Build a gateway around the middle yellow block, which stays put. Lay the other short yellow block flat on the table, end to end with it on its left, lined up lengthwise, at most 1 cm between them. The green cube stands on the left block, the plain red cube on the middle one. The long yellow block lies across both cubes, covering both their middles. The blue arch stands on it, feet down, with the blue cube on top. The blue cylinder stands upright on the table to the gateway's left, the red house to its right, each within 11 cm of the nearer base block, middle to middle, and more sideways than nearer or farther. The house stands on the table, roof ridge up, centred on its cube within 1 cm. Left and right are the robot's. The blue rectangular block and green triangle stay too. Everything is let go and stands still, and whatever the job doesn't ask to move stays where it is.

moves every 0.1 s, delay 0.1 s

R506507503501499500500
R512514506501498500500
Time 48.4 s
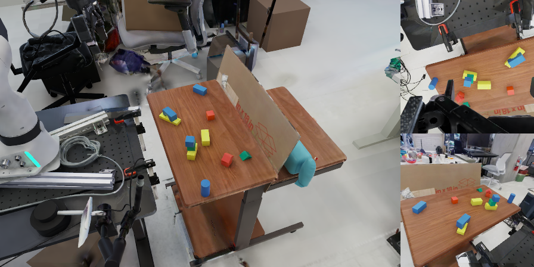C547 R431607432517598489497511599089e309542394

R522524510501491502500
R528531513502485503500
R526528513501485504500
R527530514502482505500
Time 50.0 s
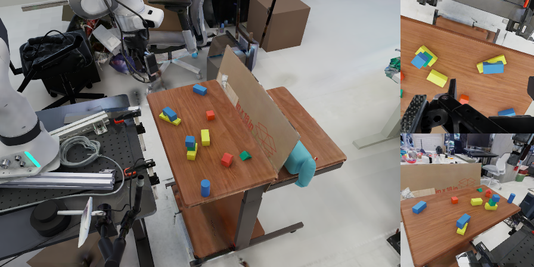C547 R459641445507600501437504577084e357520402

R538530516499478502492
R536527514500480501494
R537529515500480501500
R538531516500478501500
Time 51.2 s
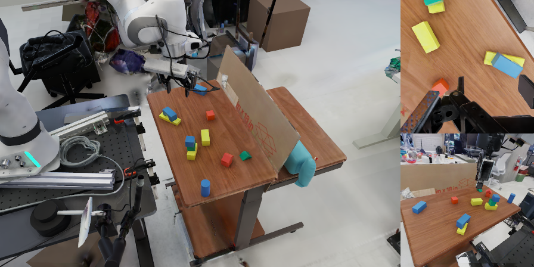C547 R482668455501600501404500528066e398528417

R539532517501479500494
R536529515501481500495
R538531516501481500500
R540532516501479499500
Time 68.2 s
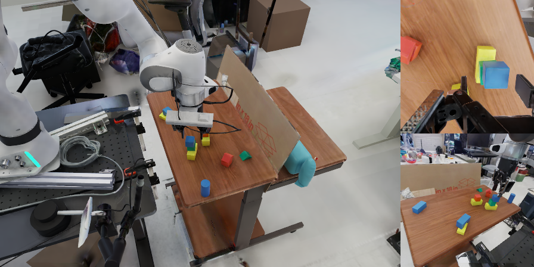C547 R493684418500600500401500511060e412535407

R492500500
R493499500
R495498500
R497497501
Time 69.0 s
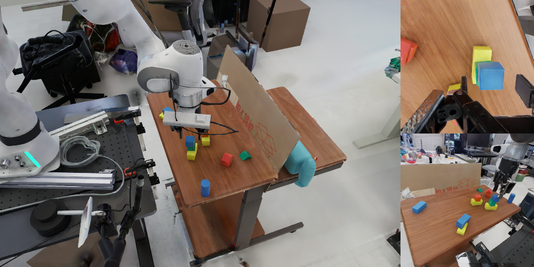C547 R491684418500600501401500512060e411535407

hold
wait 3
R500508501
R500516501
R501522501
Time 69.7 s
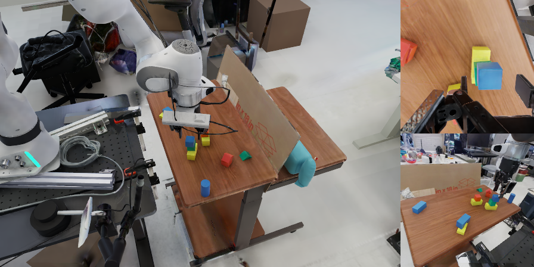C547 R491684418500600501401500512060e411535407

R504527501
R505523501
R506517501
R507510501
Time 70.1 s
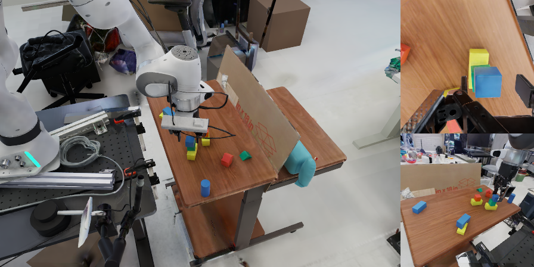C547 R489689418500600501401499512060e413537407

R508506501
R508505501499500500460
R506504500499500500460
R503503500499500500460
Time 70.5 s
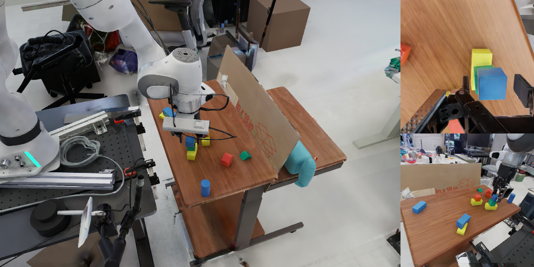C547 R491691419500600501401500513046e415538407

R501502499499500500460
R500500499499499500464
R499500499499499500470
R499500499499500500471
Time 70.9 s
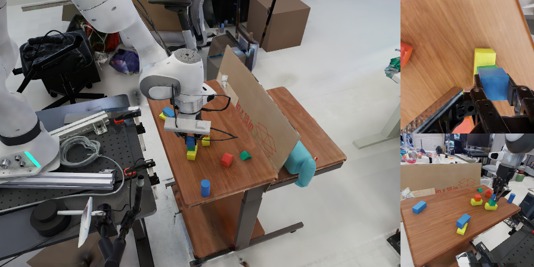C547 R492691419500600501401500512030e416538407

R499500499499500501471
hold
hold
hold
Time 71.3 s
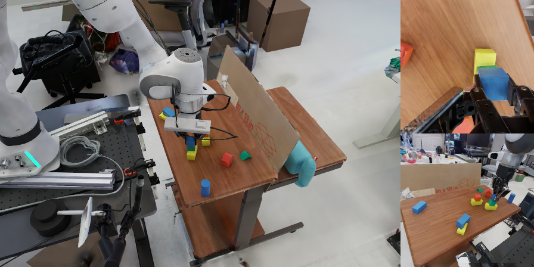C547 R492691419500600500401500512030e416538407

hold
R498493499
R498485499
R492477510
R485469520
R476474531
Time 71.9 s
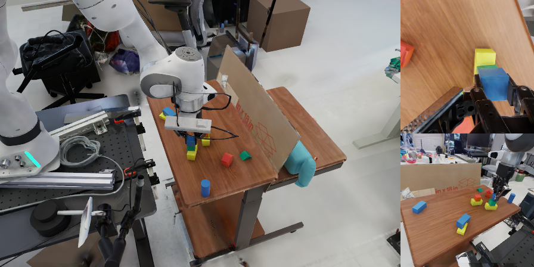C547 R492689420499600500401500513030e414537408

R468482538
R462491540
R463505535
R467516530
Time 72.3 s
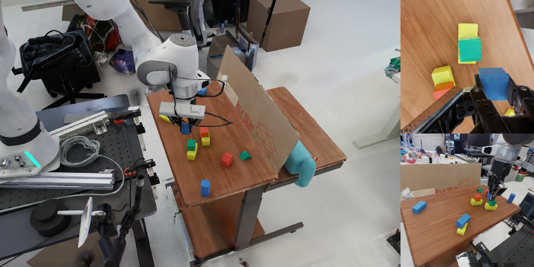C547 R484687432498600499401498512030e411535412

R473522525
R482518517
R489521511
R495521506
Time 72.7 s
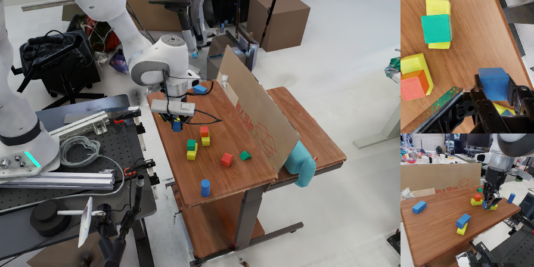C547 R478693438497600499401498512030e413537415

R497521504502500497490
R498520504
R499516503
R499510503
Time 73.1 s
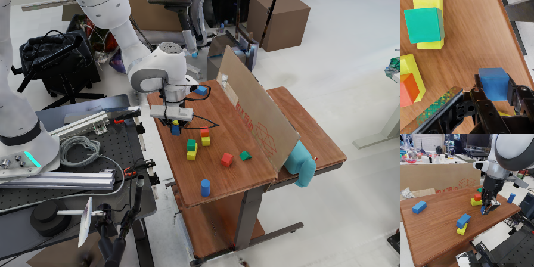C547 R477700439498600499401498512030e416540416

R501507502
R502506502
R503507502
R503508503
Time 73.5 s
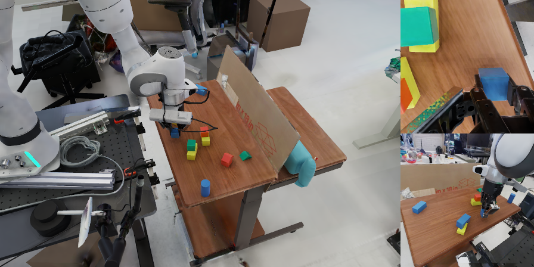C547 R476702439498600500401498512030e418542416

R503509503
R504506503
R504503503
R504500502
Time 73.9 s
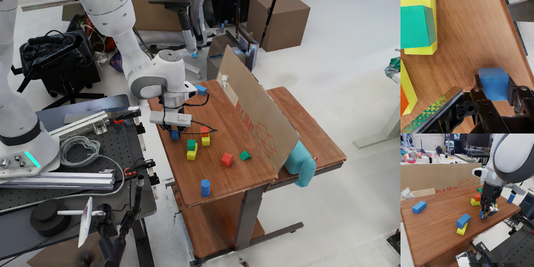C547 R476705439498600500401498512030e420543417

R504498502
R503498502
R502498502
hold
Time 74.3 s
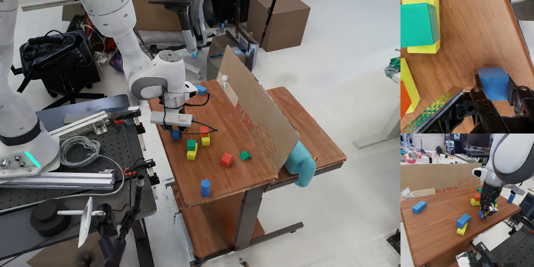C547 R477705439500600500401500512030e420544417

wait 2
R498500500
R498500499
R498500499
R498500499
hold
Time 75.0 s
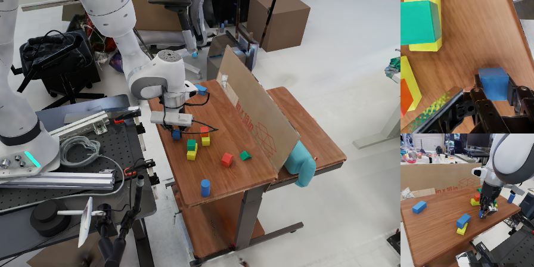C547 R477704440500600500401500512030e420544417

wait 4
R500501500
R500502500
R500502500500500500531
R500502500500500500531
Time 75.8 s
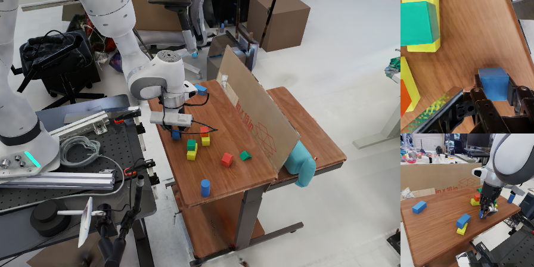C547 R477705440500600500401500512030e420544417

R500502500500500501530
R500502500500500501529
R500502500500500501519
R500502500500501500509
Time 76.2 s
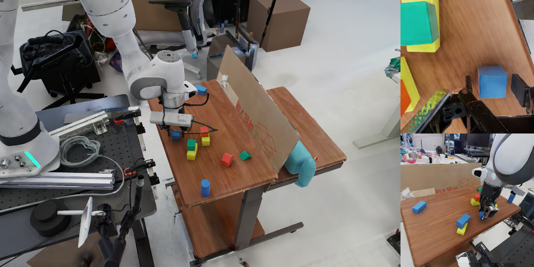C547 R477705440500600500401500512056e420544417

hold
hold
hold
hold
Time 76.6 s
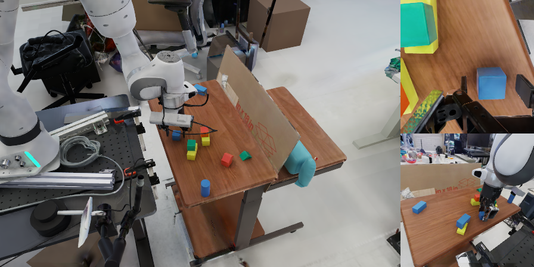C547 R477705440500600500401500513061e420543417

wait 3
R501489500
R501477500
R502456498502500500500
R501437496505500500500
R500422488508501501500
R498414479511500501500
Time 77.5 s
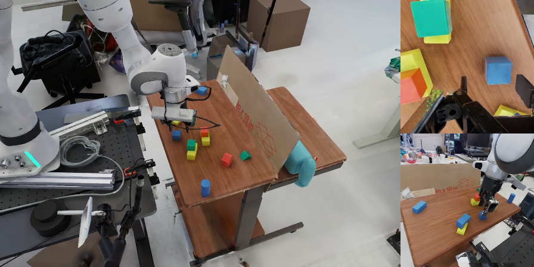C547 R481694440502600505401502515061e414538413

R502420464513499501500
R505429455514498500500
R507454453514498500500
R508476457514498500500
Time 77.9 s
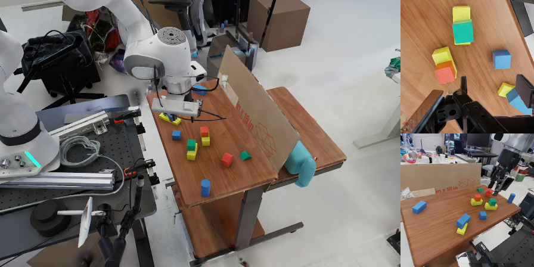C547 R487673427505598517402501518061e402529404

R510492463514498500500
R507498481511497500500
R507512491511497500500
R507524499511497500500
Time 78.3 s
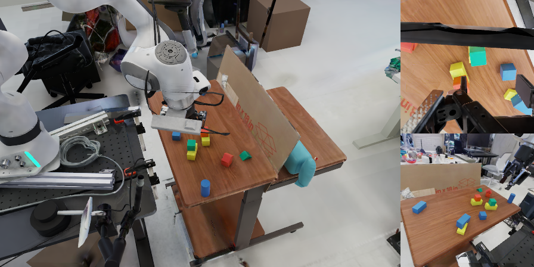C547 R489672415506596525402501520061e401529399

R507532501511497500500
R509532500510497499500
R510529501508498498500
R509524504507498498500
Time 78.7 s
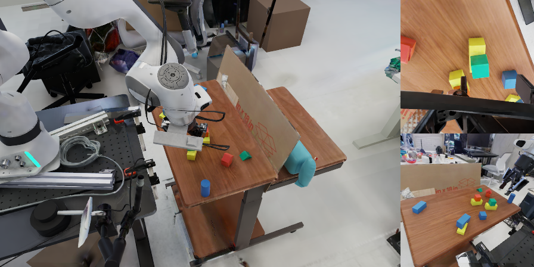C547 R489681412505594532402499519061e407533395

R508518506506498498500
R508514508505498498500
R507510507504498497500
R507508507504499497500
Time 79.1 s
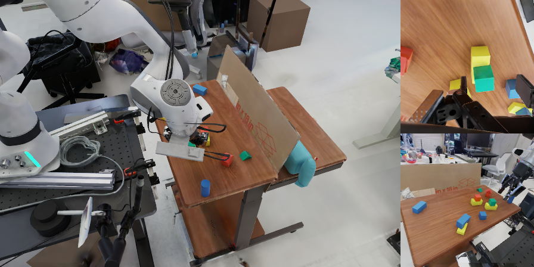C547 R490687412505594535402498519061e412536392

R506507507504499497500
R505507506504499498500
R505507506504498498500
R505505506504498498500
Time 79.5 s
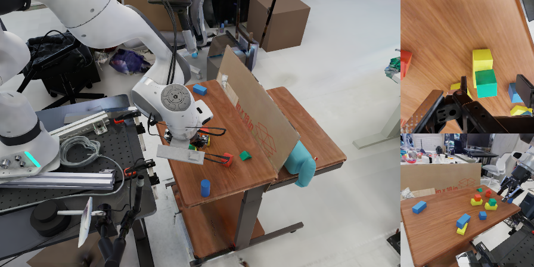C547 R490690412505593536402498519061e414538391

R505502506504498497500
R505499506503499497500
R505498506503499497500
R505497506503498498500
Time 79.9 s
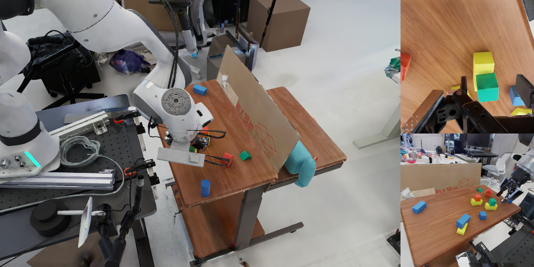C547 R490691412505593536402498519061e416539390

R504497507503498498500
R503497505502498498500
R502498504
R500499502
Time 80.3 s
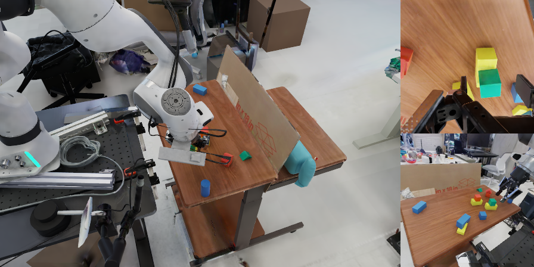C547 R492691414507592538402500518061e416540390

hold
hold
hold
R499510500
